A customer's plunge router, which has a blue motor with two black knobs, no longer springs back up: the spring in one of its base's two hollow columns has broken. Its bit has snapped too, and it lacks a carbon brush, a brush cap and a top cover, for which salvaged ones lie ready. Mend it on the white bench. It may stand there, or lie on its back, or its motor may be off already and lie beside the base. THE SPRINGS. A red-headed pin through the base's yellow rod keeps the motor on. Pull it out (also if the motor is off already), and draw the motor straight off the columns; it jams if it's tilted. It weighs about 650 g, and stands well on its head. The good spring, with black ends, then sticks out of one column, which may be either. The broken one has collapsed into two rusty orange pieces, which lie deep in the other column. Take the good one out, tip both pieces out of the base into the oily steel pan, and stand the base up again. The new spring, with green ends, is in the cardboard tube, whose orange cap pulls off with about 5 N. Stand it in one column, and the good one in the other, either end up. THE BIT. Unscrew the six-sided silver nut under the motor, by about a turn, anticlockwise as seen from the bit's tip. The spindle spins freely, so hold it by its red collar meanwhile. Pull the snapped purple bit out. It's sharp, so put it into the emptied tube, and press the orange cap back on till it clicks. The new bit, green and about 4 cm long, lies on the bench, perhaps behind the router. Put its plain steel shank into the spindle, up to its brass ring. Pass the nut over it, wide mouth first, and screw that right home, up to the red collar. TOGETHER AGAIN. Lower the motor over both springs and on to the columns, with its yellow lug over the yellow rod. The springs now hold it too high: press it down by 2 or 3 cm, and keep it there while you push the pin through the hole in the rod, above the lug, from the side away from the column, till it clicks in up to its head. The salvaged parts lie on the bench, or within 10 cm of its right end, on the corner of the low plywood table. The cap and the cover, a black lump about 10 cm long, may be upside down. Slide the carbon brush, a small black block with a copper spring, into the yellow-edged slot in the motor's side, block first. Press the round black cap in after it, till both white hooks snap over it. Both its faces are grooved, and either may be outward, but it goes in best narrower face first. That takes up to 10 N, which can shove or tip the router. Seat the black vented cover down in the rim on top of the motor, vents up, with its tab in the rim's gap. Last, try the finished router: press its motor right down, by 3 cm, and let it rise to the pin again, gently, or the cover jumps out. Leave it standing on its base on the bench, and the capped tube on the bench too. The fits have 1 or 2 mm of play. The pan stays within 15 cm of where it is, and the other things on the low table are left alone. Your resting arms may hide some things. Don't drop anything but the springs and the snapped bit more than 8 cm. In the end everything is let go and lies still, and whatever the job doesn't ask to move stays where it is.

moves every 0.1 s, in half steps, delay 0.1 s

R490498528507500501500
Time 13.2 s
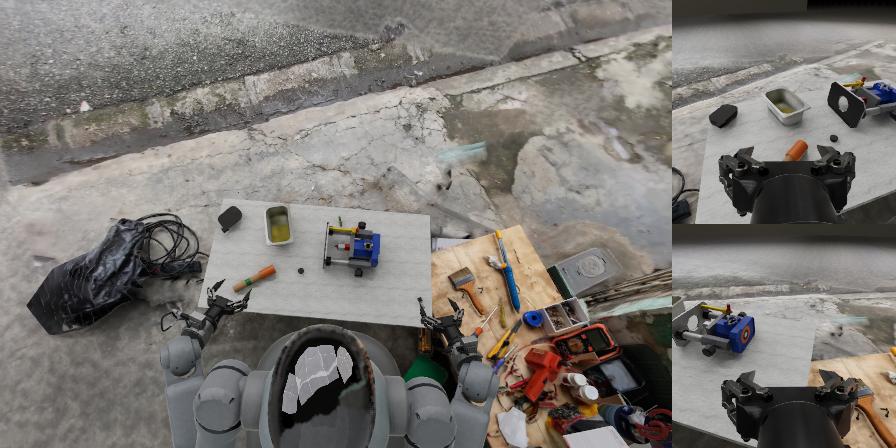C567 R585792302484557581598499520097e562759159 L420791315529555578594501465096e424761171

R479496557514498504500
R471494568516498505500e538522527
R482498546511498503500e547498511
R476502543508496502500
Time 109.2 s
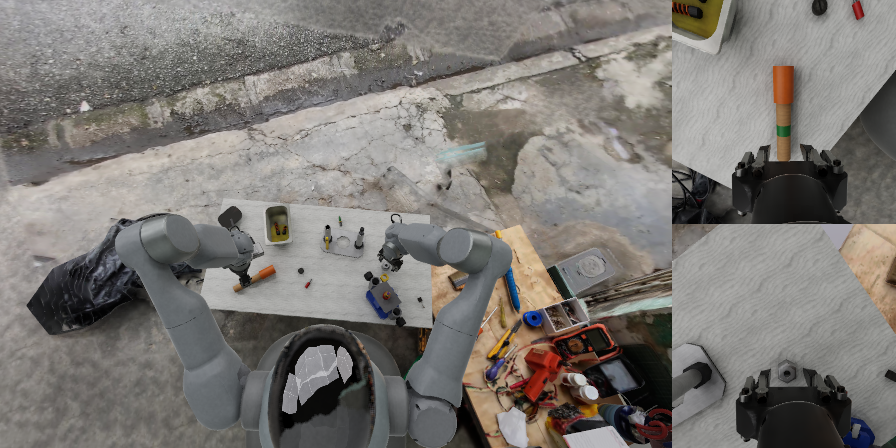C567 R552827340500600500576500435049e578673303 L416818322485599491549500413046e412659303

L497528504
L497528499
L501516502
L503514501
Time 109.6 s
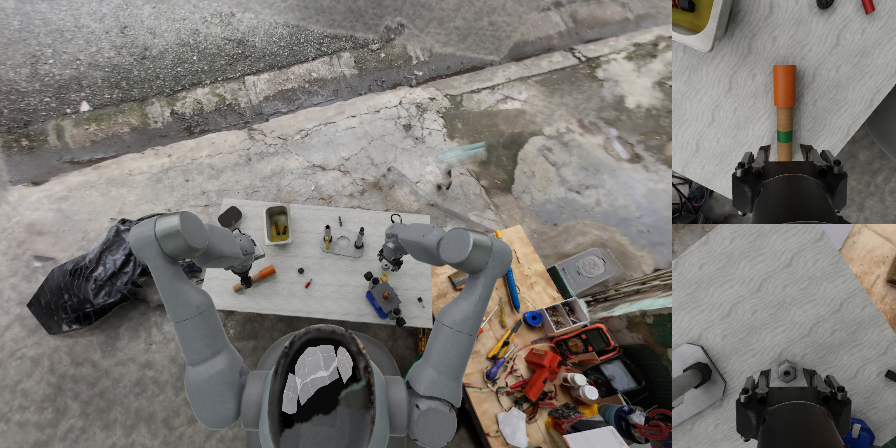C567 R552827340500600500576500435049e578673303 L416823322485598491549500413046e415663306

L504514503
L503514501e513510511
L501512502e515508510
L498512501
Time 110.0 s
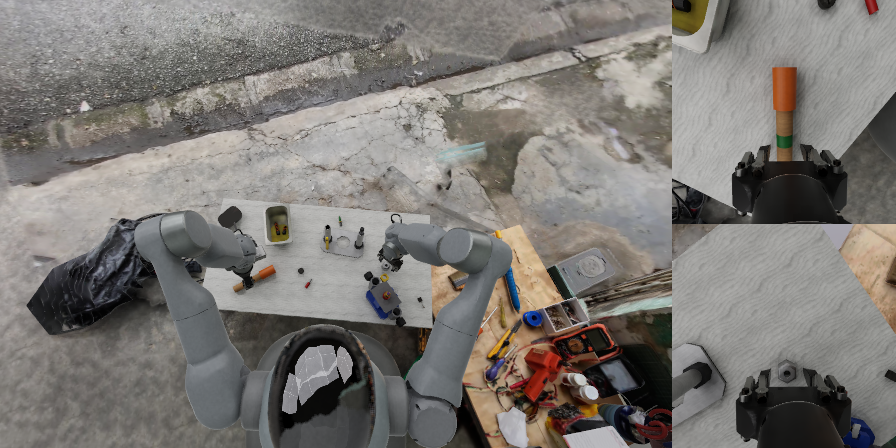C567 R552827340500600500576500435049e578673303 L417826323485599491549500413046e416665308

L499514498
L500512500
L503506501
hold
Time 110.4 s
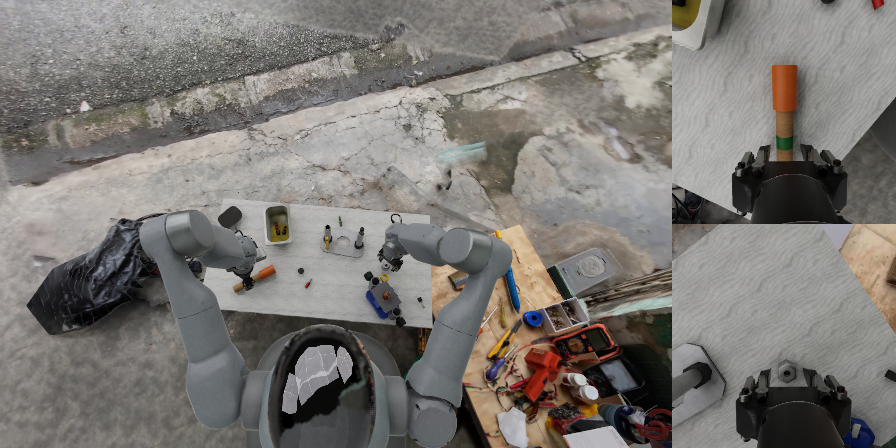C567 R552827340500600500576500435049e578673303 L416828322485598491549500413046e417666309

L501500502500502500460
L501500502500502500460
L500502500500500500466
L500502500500500500476
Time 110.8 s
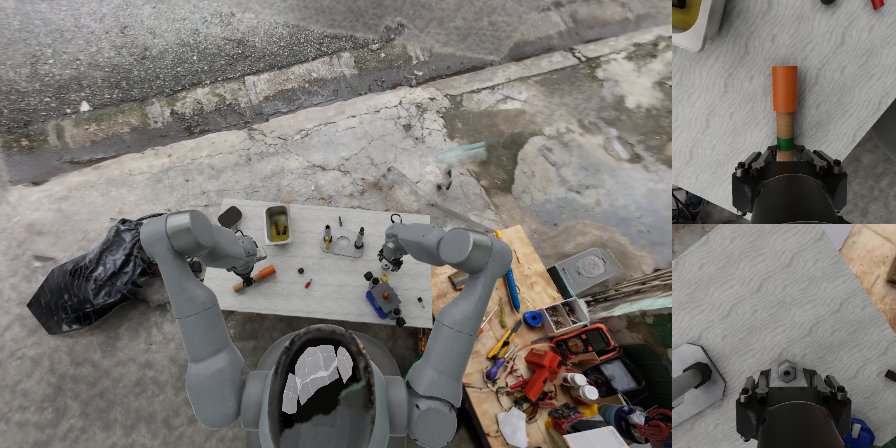C567 R552827340500600500576500435049e578673303 L417828323485598491549500413025e417666309

L500500500500500500476
L500500500500500500476
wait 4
R500482500 L507470501503500496490
R500466500 L514440504503500494490
R499456503 L535446510507502480490
R499456498 L553466514510504469490
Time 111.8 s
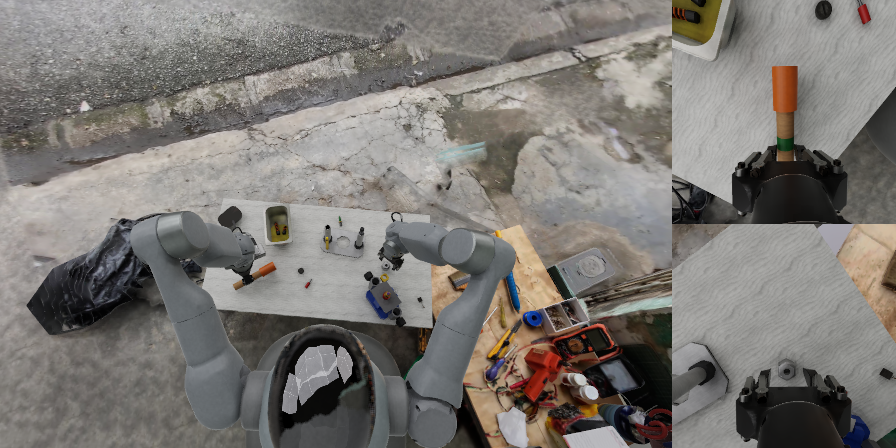C567 R552822340500600500576500435049e578670301 L419821324490599494548500412025e414661305

R497474499 L557476512513502465490e413494450
R497492499 L559476516513502465490e405506447
L563476516513502465490
L565476519515504465490
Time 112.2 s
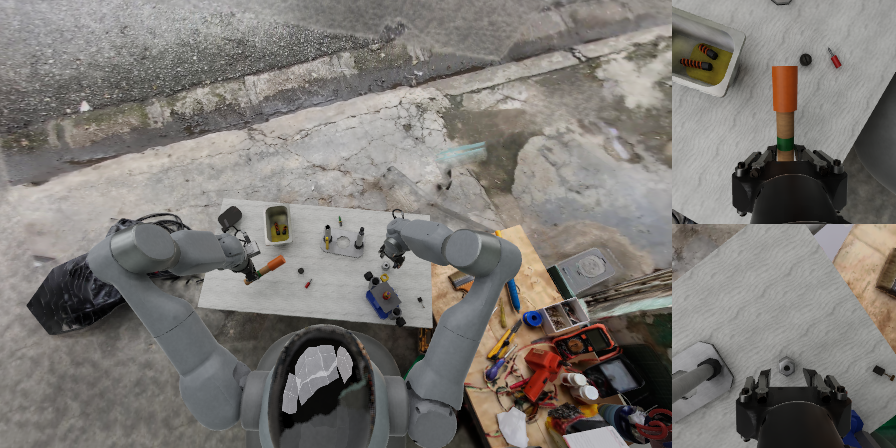C567 R552818340500600500576500435049e578666299 L431816328514599504546497411025e399659295

L563478516513504465490e426528456
L560480513513502465490e423540455
L568478515515502465490
L567482509515504465490
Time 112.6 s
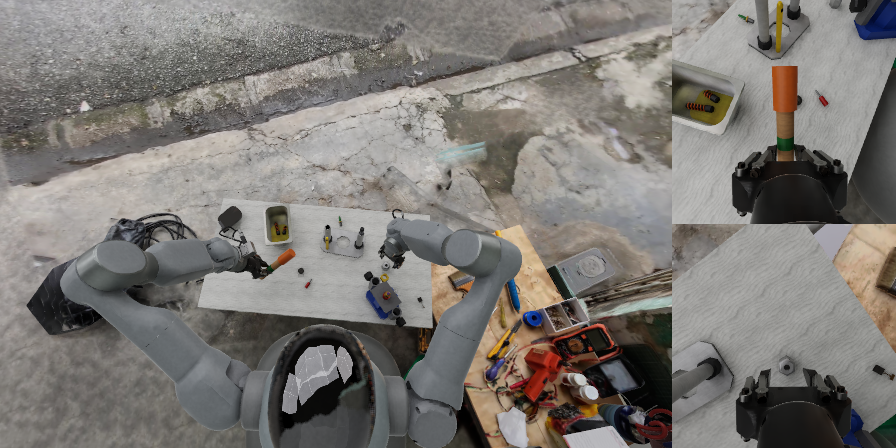C567 R552818340500600500576500435049e578666299 L443812333538591513543495410025e385665287

R482480510498506501500 L559488504512504468490e450550475
R463458520498512501500 L549494498509502475490e455552477
R457448535502512499500 L543494504508500477490
R452454520504510498500e503490494 L542496502511502478490
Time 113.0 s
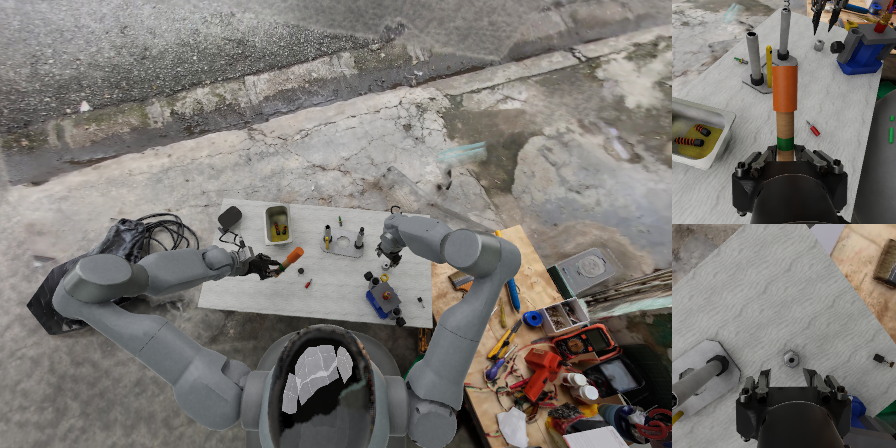C567 R548813341499600498572499430049e577665299 L455809334557580520540494408025e377674283

R442460502504512500500e510492492 L543498499511502478490
R433460494502512504500 L543500495511500478490
R435460490501510502500 L543502495511500478490
R437462489502510499500 L545504491510502476490
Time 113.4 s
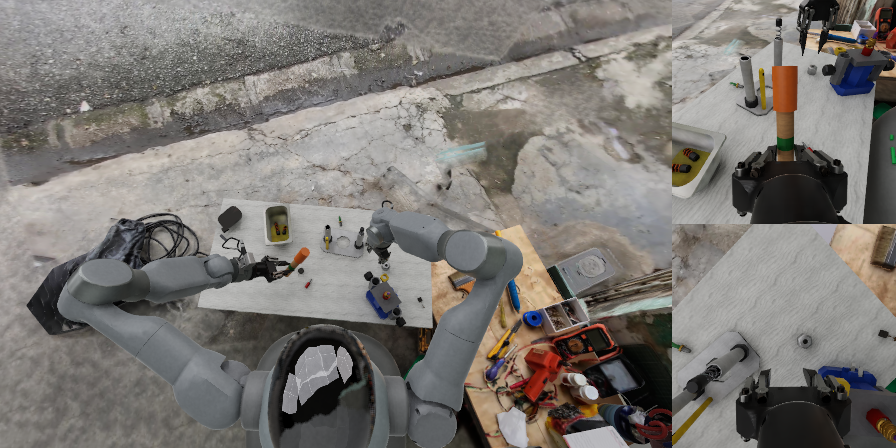C567 R537805342499600499565500424049e577663298 L464809333569568525538496408025e373682283

R438464486500510500500e499498498 L544504492511502478490e489552506
R436464487500510500500e504504500 L543506490509500479490e492554507
R432464487501512502500 L546506488510500476490
R435464485501510502500 L545508487511500478490
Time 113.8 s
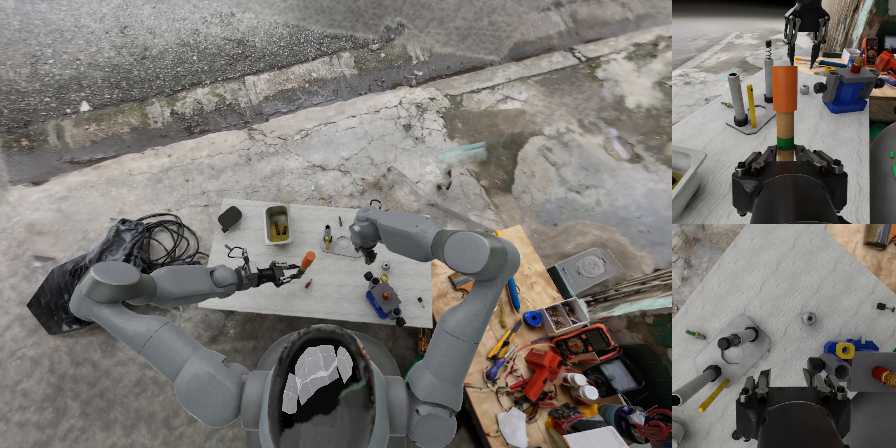C567 R524798339500600499557499418049e575661297 L474810332580553529536497407025e372692285

R437464484502510499505 L544512485509502479490
R437464484502512499505e491502505 L545508487511502478490e500572504
R436466483500510500500e497510506 L544510489511500478490e494580494
R431470478499510503500 L541508491511498478490
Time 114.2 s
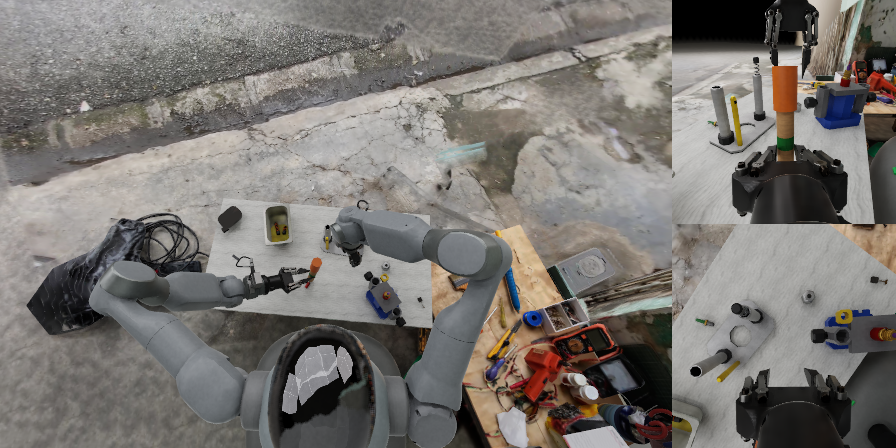C567 R512791335500600499549499413053e571660298 L484811329587537532535499406025e374705289

R435472476501510502500 L545506491511500478490
R442474477503508501500 L542508489510502481490e510572497
R463482486 L525508491505502488490e493558479
R468488488502504499500e491504505 L504510503
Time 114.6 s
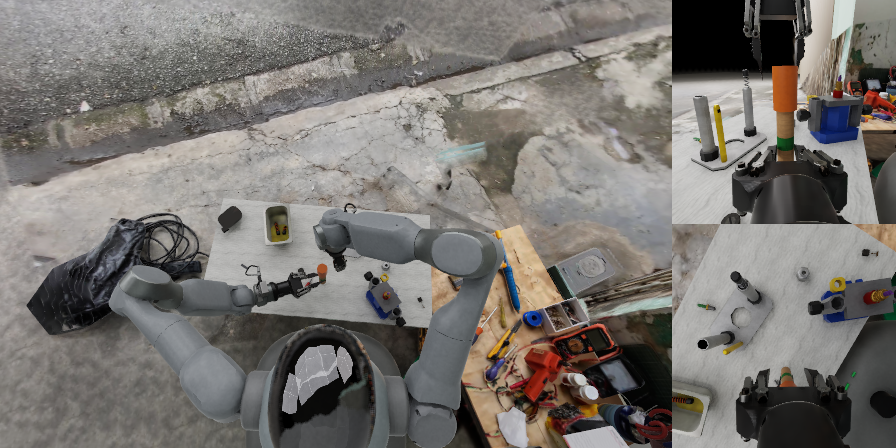C567 R500787330499600499543499410054e568660299 L492813326592522533534500406025e376718290

R470490487502508499500e489504506 L501512506
R468492483 L501514502e491526480
R477494487500502500500 L501512502e485530469
R482494492500504500500 L496508505
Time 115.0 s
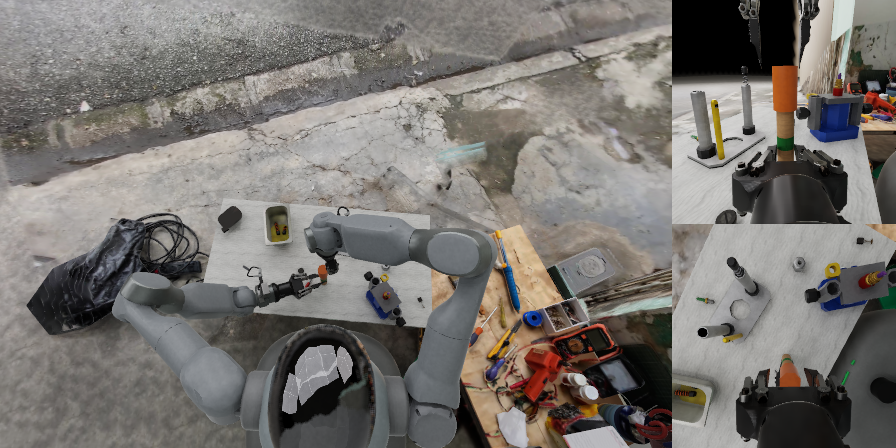C567 R495785327499600499539499408054e566660300 L493815326592521533534500406025e375723287

R484494495 L499506503
R486496496 L500504500
R489496497503502501500 L502504499e489520476
R489496497e483486493 L503504501e486522471
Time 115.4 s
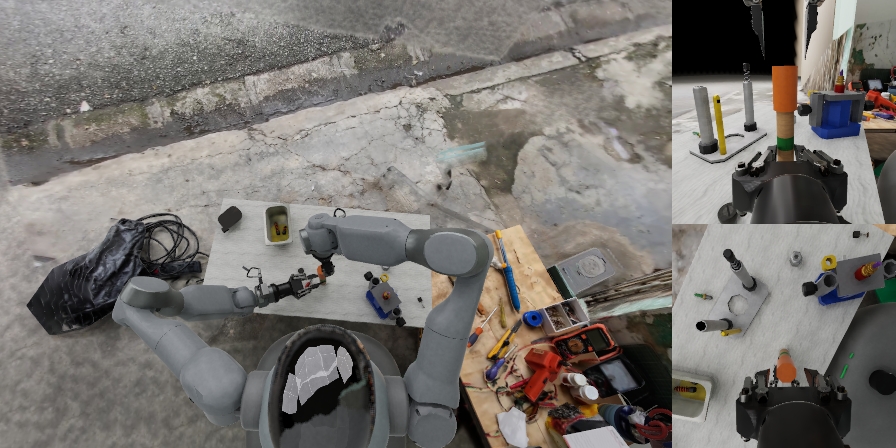C567 R492784326499600499537500407054e564660300 L493817326592521534534500406025e374726284

R490496494502502499500e480484493 L497504504
R495496498 L499502503
hold
Le496508489
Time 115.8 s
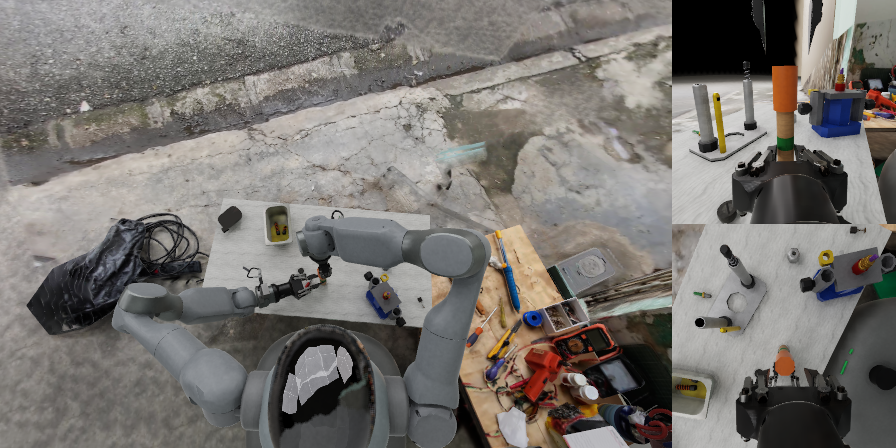C567 R490783324499600499536500407054e562658299 L492818327592521534535500406025e373729281

R500498504 Le496508489
R500498504
hold
hold
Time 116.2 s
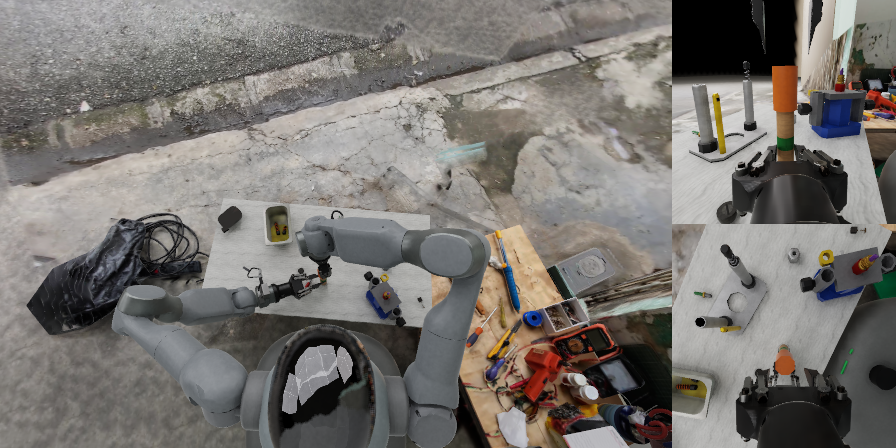C567 R490783324499600500536500407054e562658299 L493818327592520534535500406025e372730280

hold
R500516504500504500500
R500530504
R503534501497504499500
R503524501
R501520502e486504503
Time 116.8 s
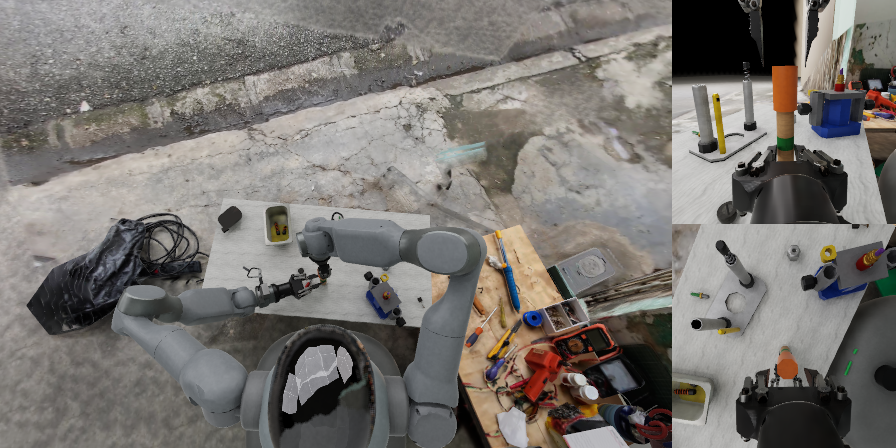C567 R490788325499600500534500406054e561661301 L493818326592520534535500406025e372730280

R500518500e486500503
R503516501
R501514502
R501516497
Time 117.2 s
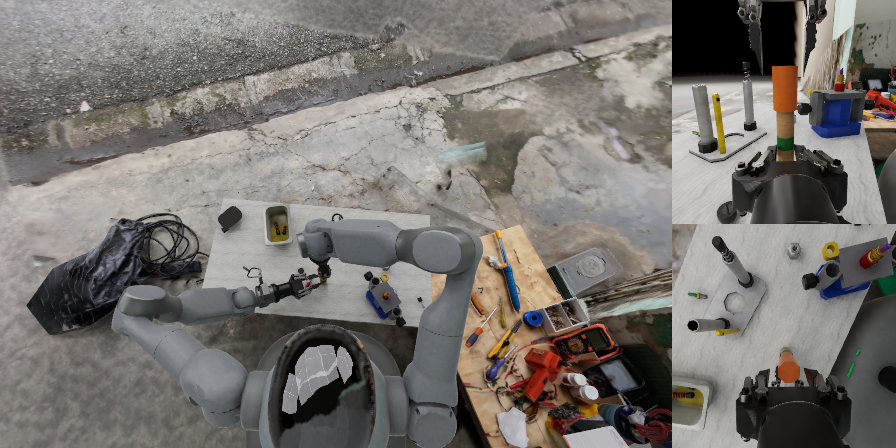C567 R490791326499600500534500406054e559661301 L493818326592520534535500406025e372730280

R501516497
R502512499
R502508499
hold
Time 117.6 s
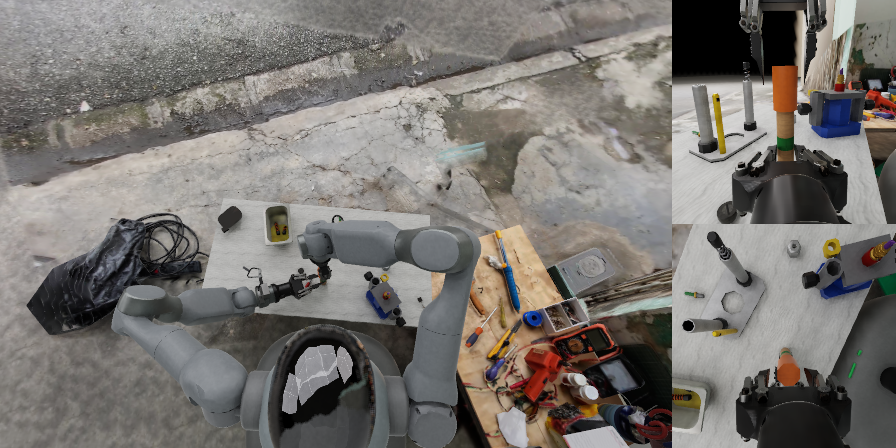C567 R490793325499600499534500406054e559663302 L493818326592520534535500406025e372730280

R500502500499502498460
R500502500499502498460
R499502498498500501460
R500502500500500500469
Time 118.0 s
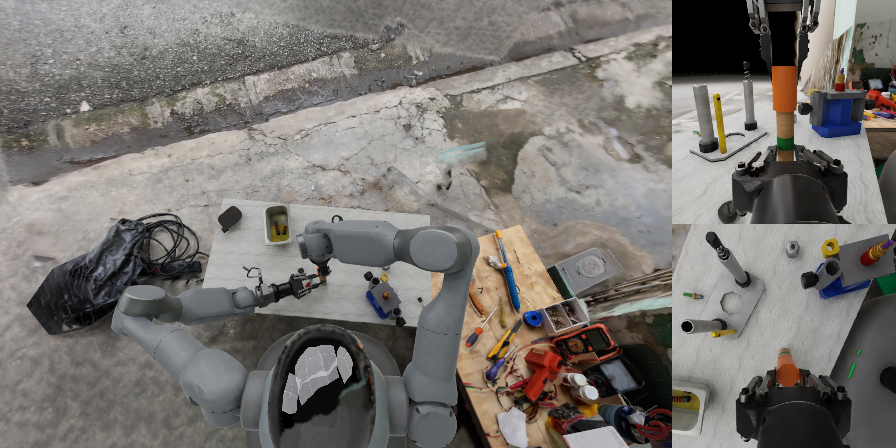C567 R490793325500600499533499406033e559663302 L492818327592521534535500406025e372730280

R500500500500500500469
R500500500500500500469
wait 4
R500490500
R500480500
R499454503
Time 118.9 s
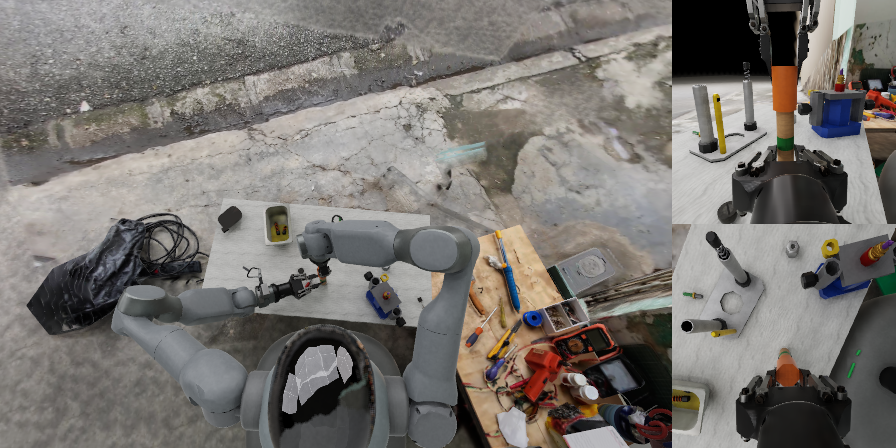C567 R490792325500600499533499406033e559662302 L493817327592520534535500406025e372730280

R497430504 L498506501
R497420504 L498504501
R498420501
R498452501e499464473
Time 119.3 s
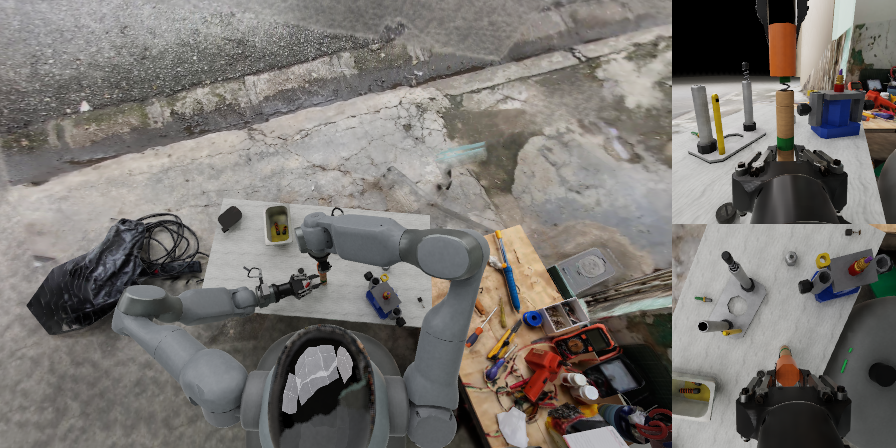C567 R490779325500600499533499406033e560655297 L493818326592520534534500406025e372730280

R496482502e495482487
hold
hold
hold
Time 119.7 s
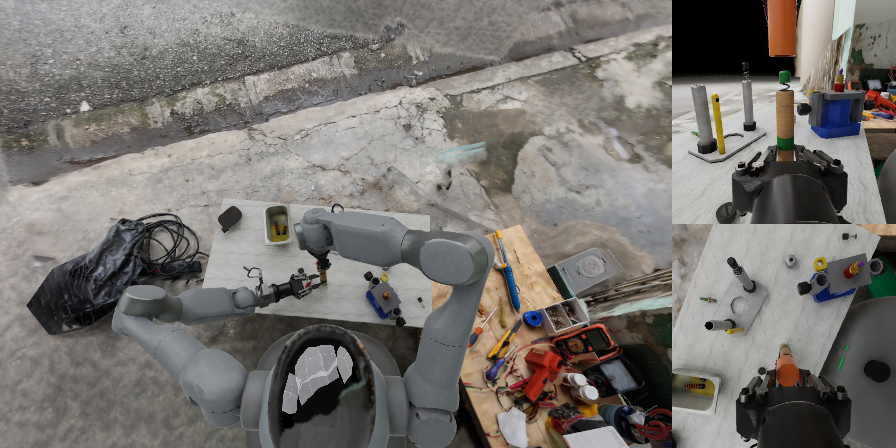C567 R490775325500600499533499406033e561652294 L493818326592520534534500406025e372730280

R530506497
R559510495
R565510494
R548532501
R535556506
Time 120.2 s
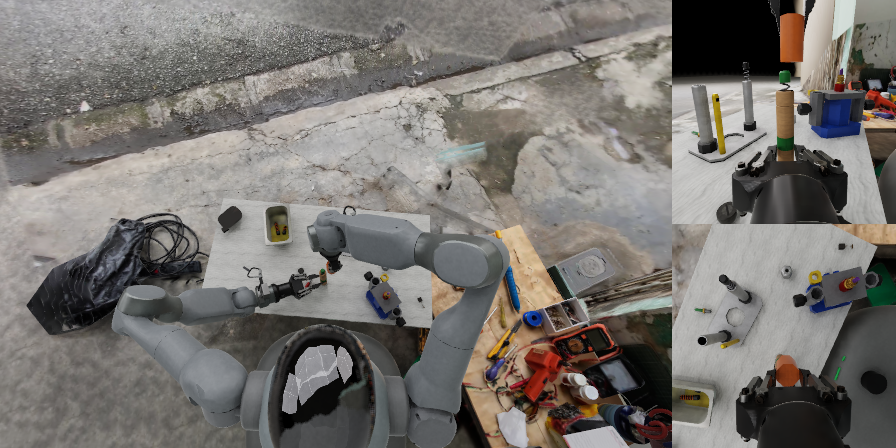C567 R499778325500600500533500406033e566652293 L493818326592520534534500406025e372730280

R530560502
R524560503
R518566508
R515564506
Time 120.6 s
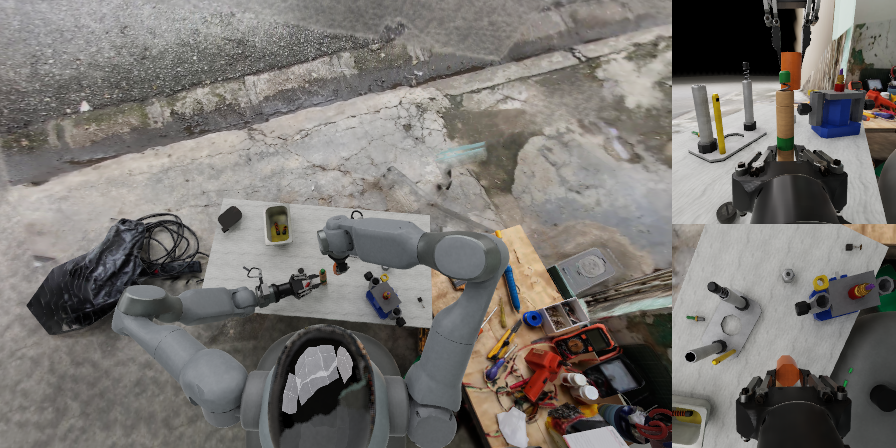C567 R504789327500600500533500406033e569657297 L493818326592520534534500406025e372730280

R513564507
R512568509
R513564507
R511558508
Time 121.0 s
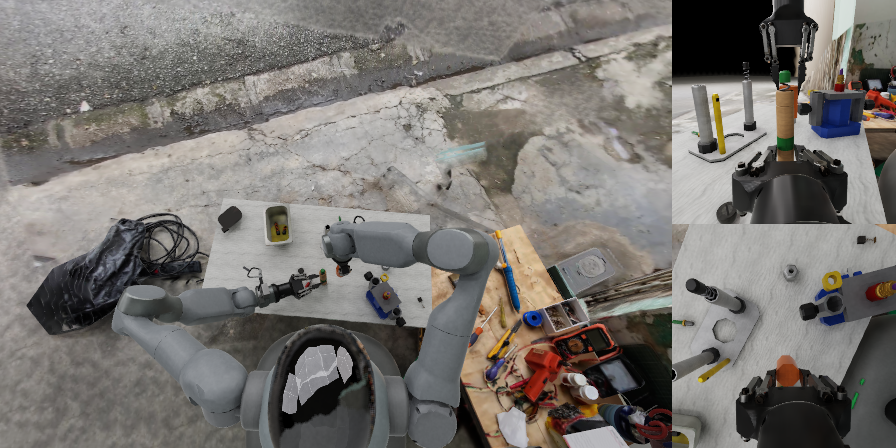C567 R507803329500600499533499406033e568666302 L493818326592520534534500406025e372730280

R509554509
R510548506
R507538505e514538513
R505528504e516534509
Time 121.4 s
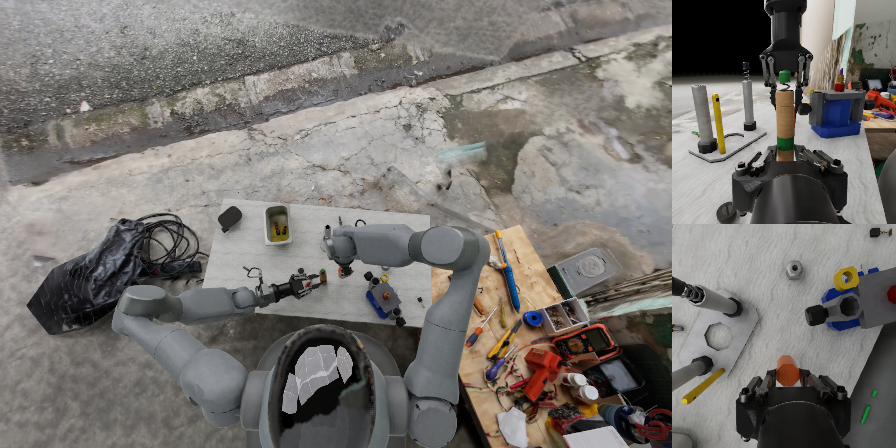C567 R509813330500600499533499406033e567672306 L493818326592520534534500406025e372730280

R500522500
R500518500
R500518500
R500510500
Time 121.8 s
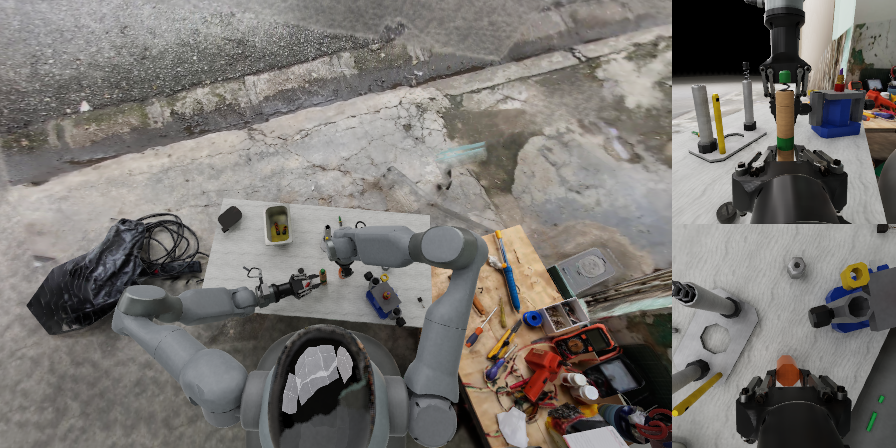C567 R509817331500600499533499406033e569678307 L493818326592520534534500406025e372730280

R500510500e511516503
R500512500e514520504
R500514496
R499512498
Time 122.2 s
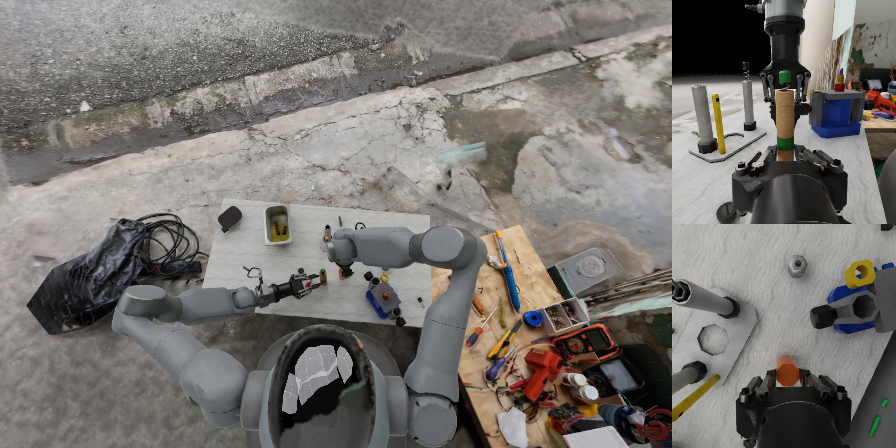C567 R509819331500600499533499406033e570680308 L493818326592520534534500406025e372730280

R500510500
R500506500
hold
R499502498500500500523
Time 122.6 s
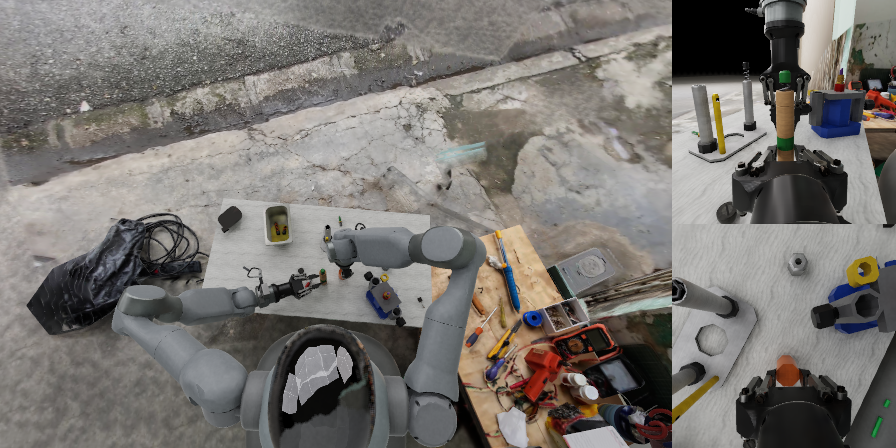C567 R509820331500600499533499406033e570682308 L493818326592520534534500406025e372730280

R499502498500500500523
R500500500500500500519
R499500498500500500506
hold
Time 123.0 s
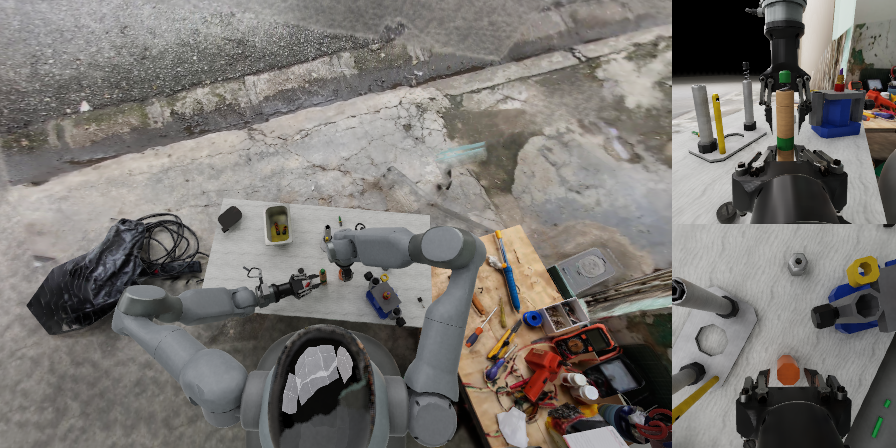C567 R509821331500600499533499406053e570681308 L493818326592520534535500406025e372730280

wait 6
R499468498
R499436498499502503500
R480408493500512509495
R464400481501522513495
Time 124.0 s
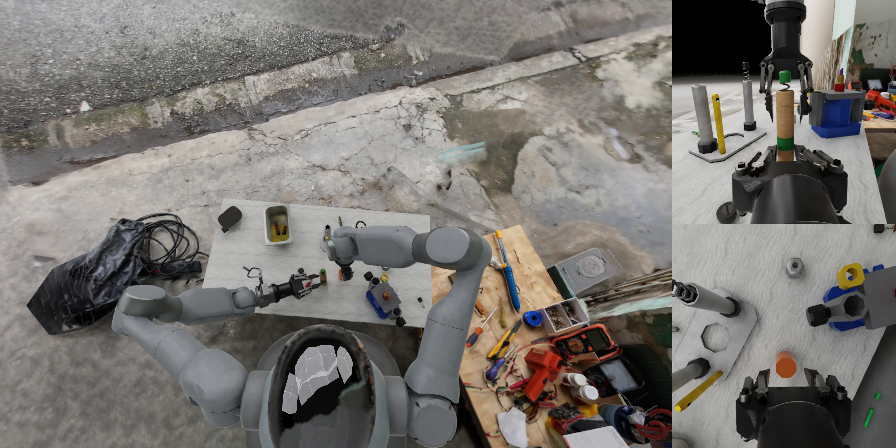C567 R508812330498600499531499405053e572676306 L493818326592520534535500406025e372730280

R445396478500526516489
R436398483500528516491e505436468
R429400491500528516488e485430469
R431406499501526513491
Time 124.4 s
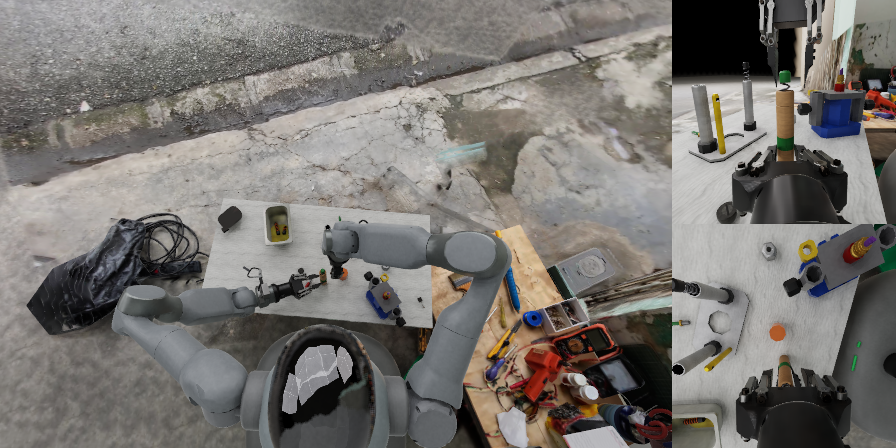C567 R497792326487599499511500401042e577667300 L493818326592520534535500406025e372730280

R459448500500516509495
R483480502500504504500e493482492
Re492484493
R504498503
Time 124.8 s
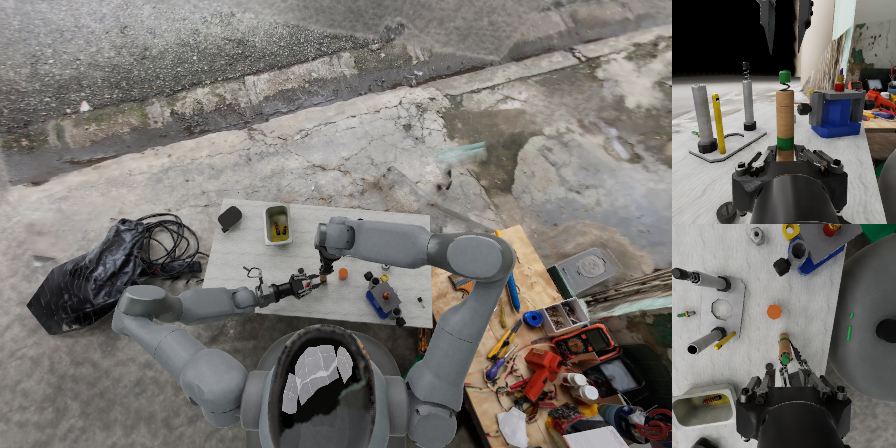C567 R489783325482598500501500400036e576661297 L493818326592520534535500406025e372730280

hold
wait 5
R501516502
R501528502
R502534499e471490502
